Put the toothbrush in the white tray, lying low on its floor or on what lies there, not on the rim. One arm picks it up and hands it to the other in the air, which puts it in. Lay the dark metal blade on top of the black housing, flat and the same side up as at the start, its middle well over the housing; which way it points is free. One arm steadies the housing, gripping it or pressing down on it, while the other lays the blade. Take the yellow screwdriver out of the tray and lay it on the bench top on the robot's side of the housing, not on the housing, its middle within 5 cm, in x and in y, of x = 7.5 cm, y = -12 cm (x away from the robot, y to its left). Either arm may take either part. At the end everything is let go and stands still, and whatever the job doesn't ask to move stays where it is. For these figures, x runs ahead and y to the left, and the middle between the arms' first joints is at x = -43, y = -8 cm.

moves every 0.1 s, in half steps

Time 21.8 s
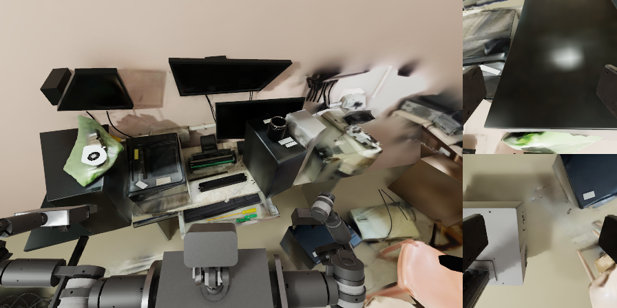C550 R592759347498600501600502502086e623731313 L369680332501583556400505495086e325661270

R481488505503496502495 L515488497499496502495
R462474510508494507495 L534476497499494502495
R434456515513488510489e493472535 L555458493499492506488
R415444518516484512490e492460549 L571446490499488509490
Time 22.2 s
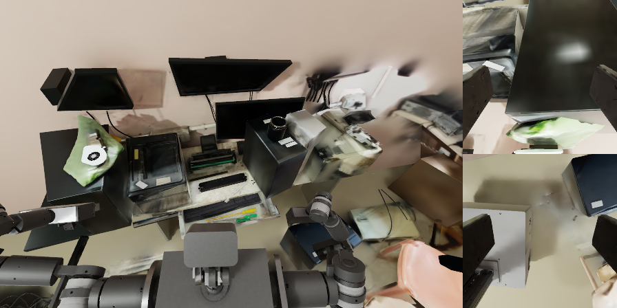C550 R582753349492599507599507509074e620728318 L376674331493584555401500488074e330648271

R410440519518482513487 L575442490498486511487
R407440520517482515490 L575444490498486511489
R406438522517480515488e466460550 L575444490498486511486e590398508
R406438522517482515490e470456547 L576444489497486510490e597408508
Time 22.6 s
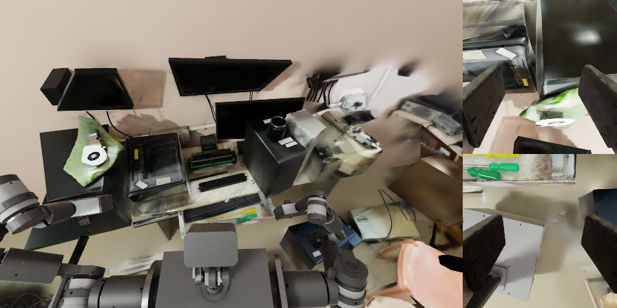C550 R563740353481597517596514525057e613721328 L392661330481583552403492477056e348624271

R410440519518482513487 L576446489497486510487
R408440518518482513490 L575444490497486510489
R446464513509490508500 L543468493497494505500
R486488504 L514492496
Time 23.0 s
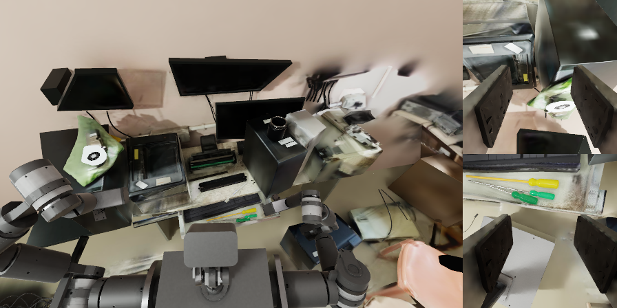C550 R548730356472593524591518536046e605715335 L403653329472582549406486469044e365612271

hold
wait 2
L508502507e501500503
L520508533499508502500e512496519
L539518564498518508500e526492543
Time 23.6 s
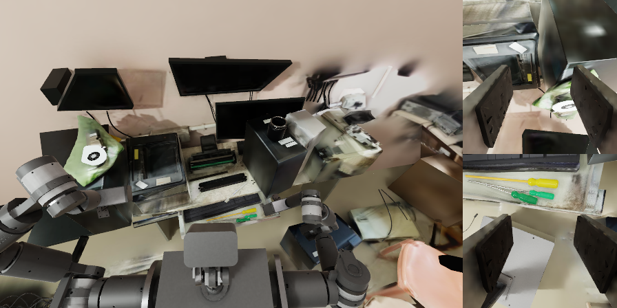C550 R548730356472593524591518536046e605715335 L406654333473583549405485474044e368611274

L556530595496526511500e541492565
L574548619494534515500e555496585
L590568636493540517500e566504601
L606592643492548518500e574518611
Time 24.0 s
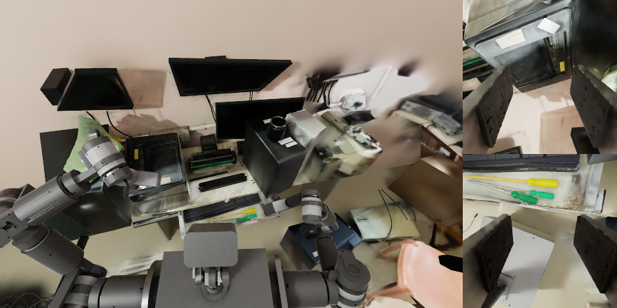C550 R548730356472593524592518536046e605715335 L423665359478582553404473502044e379612292

L622618640492556521500e582534617
L637640626492562521500e587554620
L649658605491568520500e590570615
L659672577492570518500e591584602
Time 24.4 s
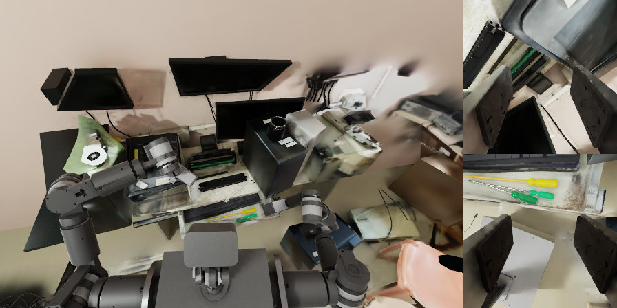C550 R548730356472593524592518536046e605715335 L452695385491582556421460547044e397624315

L666678546493570512500e588594588
L665672515493568508500e582600571
L655656488494562506500e574596552
L639634468496556502500e565588536
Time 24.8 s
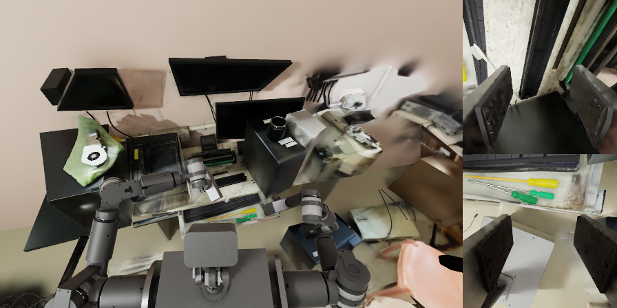C550 R548730356472593524592518536046e605715335 L486729387513585552456458579044e414643329

L616606459498548499500e550574522
L586576460498534499500e536554514
L550544474498520499500e522532506
L519516490499508497500e506512501
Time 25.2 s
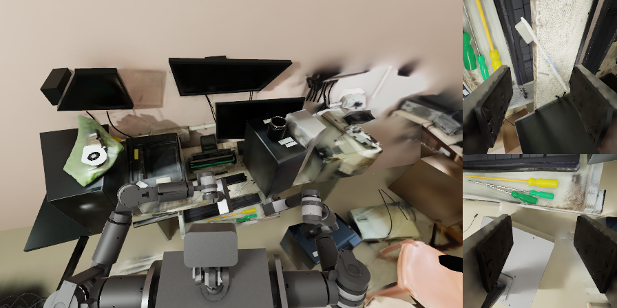C550 R548730356472593524592518536046e605715335 L502743380524585547475459588044e421653332

L503502499
hold
hold
hold
R495500504499504502500e497500501
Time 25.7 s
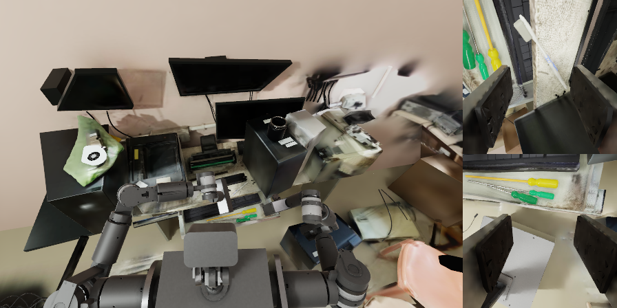C550 R548731356472593524592518535046e605715335 L502743380525585547475459588044e421653332

R482500515494510506500e489500503
R465502528488520509500e479496508
R451502541484530512500e468492511
R440506551481536512500e460490514
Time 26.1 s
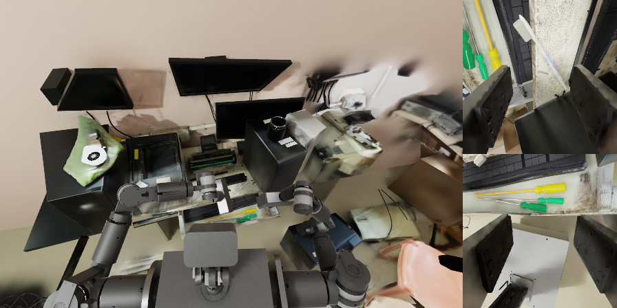C550 R541731363470593520595528516046e600714336 L502743380525585547475459588044e421653332

R432510560479542513500e452488514
R432516569478548510500e447484515
R433524572479552508500e444482513
R439530573481552505500e443484511
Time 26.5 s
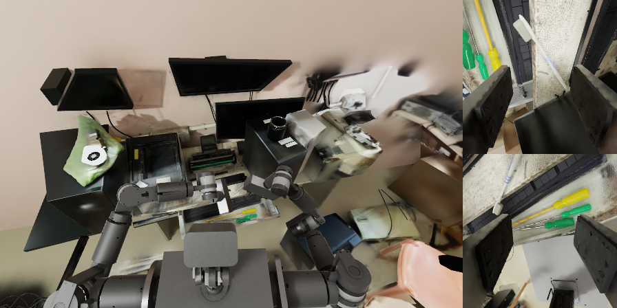C550 R527736378470594516591534475046e590711339 L502743380525585547475459588044e421653332

R447536571485552503500e442482508
R457538565488550500500e446482505
R467538560489544498500e450482503
R477534551493540496500e455482502
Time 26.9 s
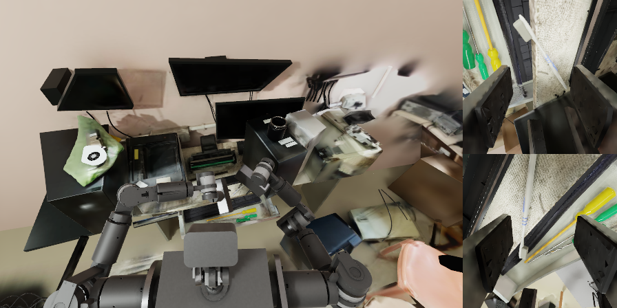C550 R519744391476596517576529441046e579708340 L502743380525585547475459588044e421653332

R483528541496532495500e462486501
R490522529498522496500e472490500
R495512516498514499500e485494498
R499506506e496498500
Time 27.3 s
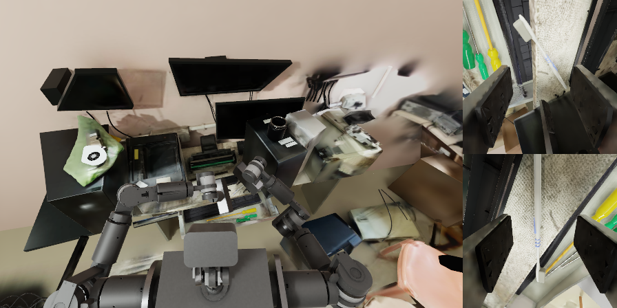C550 R517748397481596519567527430046e574706340 L502743380525585547475459588044e421653332

hold
hold
hold
hold
R496508502501500498491
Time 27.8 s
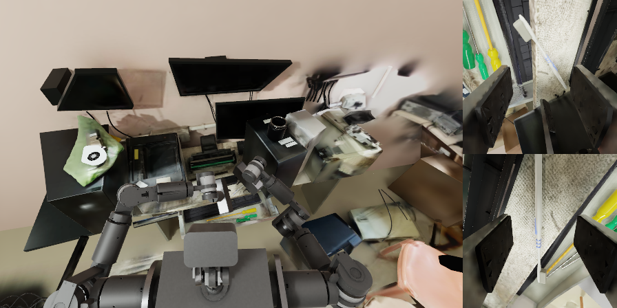C550 R517748397481596519566527430043e574706340 L502743380525585547475459588044e421653332

R494518506501498498491
R493524508500498500488
R493524508500500500490
R494524506500500500488
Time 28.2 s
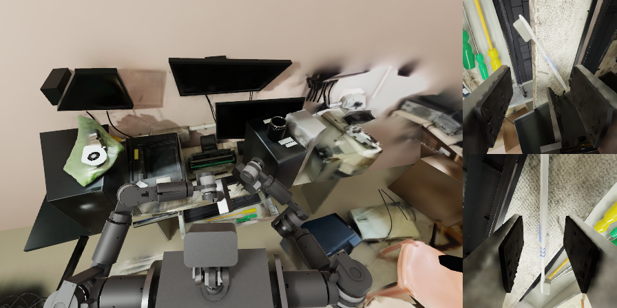C550 R516752399481596519567527430026e573706340 L502743380525585547475459588044e421653332

R494524506500498500491
R494524506
R494524506
R495520504
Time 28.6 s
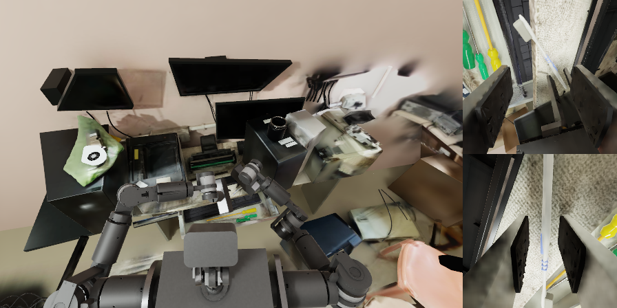C550 R515757400481596519567527431021e572707339 L502743380525585547475459588044e421653332

R496516502
R497508501500500500479
R500502500500500500479
R500500500500500500494
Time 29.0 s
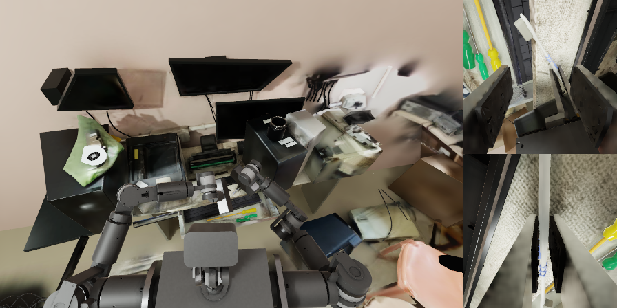C550 R514759400481596519567527431006e571708339 L502743380525585547475459588044e421653332

R500500500500500500494
R500500500500500500494
R504482493502502501494
R505462487502506501494
R500466479505518503494
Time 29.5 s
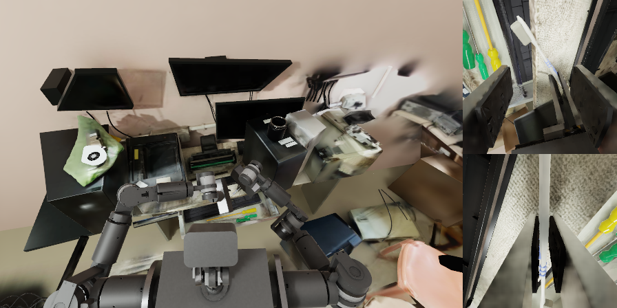C550 R514754398481596522564529429006e572709339 L502743380525585547475459588044e421653332

R494474471507528504494e513520494
R493484468507526504494e507518492
R494488475506522501494
R496490479506520501494
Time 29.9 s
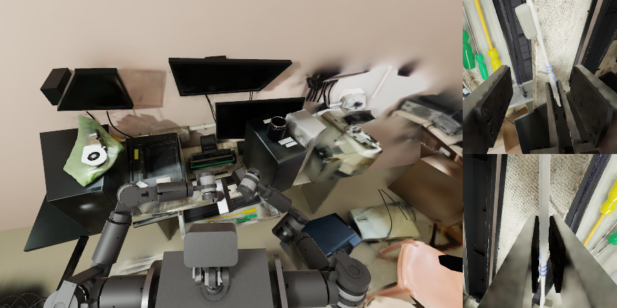C550 R513750393484594530548534419006e573712337 L502743380525585547475459588044e421653332

R498494487503510502494
R497496489502510501494
R495494485503514502494
R494492483503514502494
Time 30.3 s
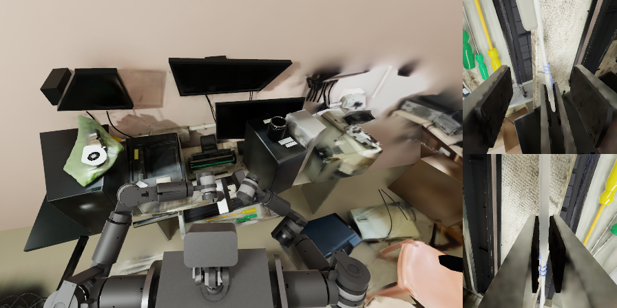C550 R512749390485593533540537416006e572714336 L502743380525585547475459588044e421653332

R496492486503512502494
R496494491503508502494
R497476477503514502494e498494503
R498456464505522503494e490486506
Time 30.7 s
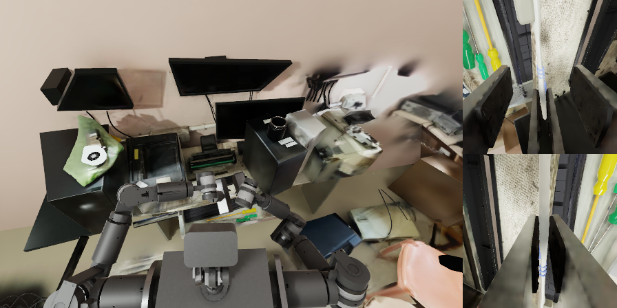C550 R512746385488592537529539413006e571715335 L502743380525585547475459588044e421653332

R499470478504512500494
R499492495
hold
hold
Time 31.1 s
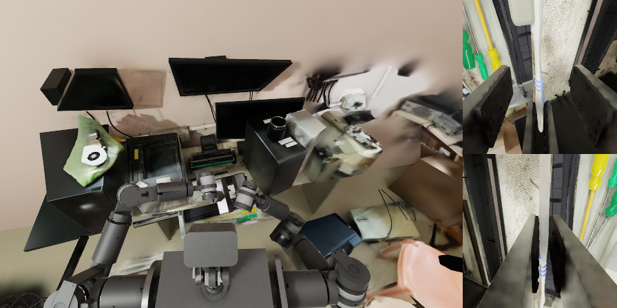C550 R511743383489592538527540412006e570714335 L502743380525585547475459588044e421653332

hold
L500500500500500500460
L500500500500500500460
L500500500500500500479
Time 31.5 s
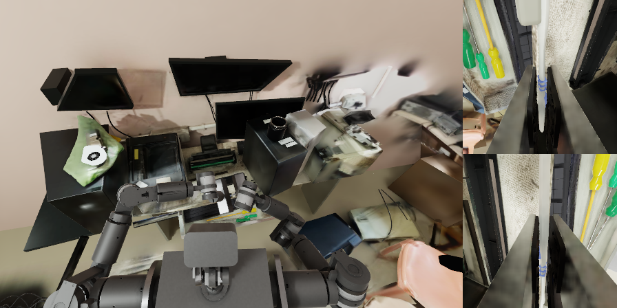C550 R511743384489592539526540412006e570714335 L502743380525585547474459588006e421653332

L500500500500500500493
L500500500500500500494
L500500500500500500494
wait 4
R500500500500500500520
R501500498500500500520
R500500500500500500509
